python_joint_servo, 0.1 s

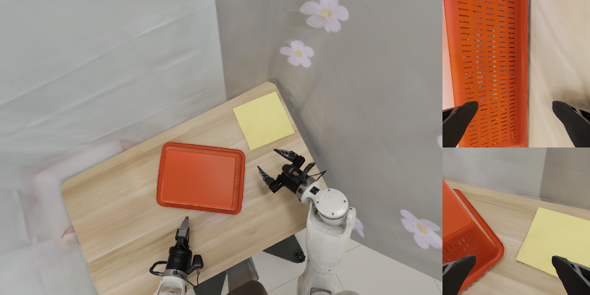R joints -108 -92 128 -134 -28 46 69, 347 -312 140, 77 19 -61, 24 -97 1, 82. L joints 125 -72 -80 -133 80 -20 -43, 302 61 67, 59 -49 -64, -50 40 -77, 81. Camera 390 -148 906, 11 -6 -99, -52 -85 0
right.servo_j([-1.893, -1.604, 2.237, -2.338, -0.492, 0.810, 1.212])
right.gripper.move(0.082)
left.servo_j([2.187, -1.251, -1.396, -2.329, 1.398, -0.341, -0.758])
left.gripper.move(0.081)

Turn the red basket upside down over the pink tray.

finish()
